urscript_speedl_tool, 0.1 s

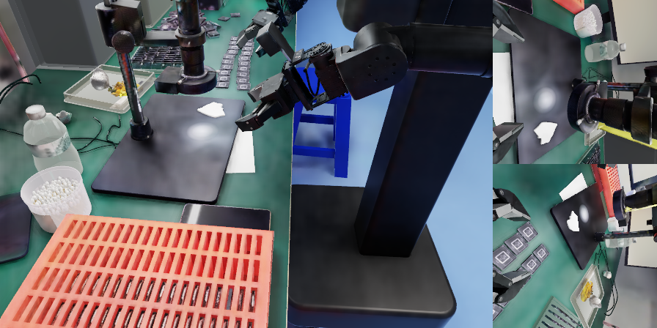R 4 455 1038, -60 54 -58, -69 2 73, 75. L -16 431 658, -80 57 18, 22 0 98, 107. Camera 545, 0 66 75, 100 1 0

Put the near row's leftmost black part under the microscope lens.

speedl(in_tool([-0.004, -0.033, 0.073, 0.60, 0.11, -0.40]), a=5) # right
rq_move(104) # right
speedl(in_tool([0.000, 0.000, 0.000, 0.00, 0.00, 0.00]), a=5) # left
rq_move(0) # left
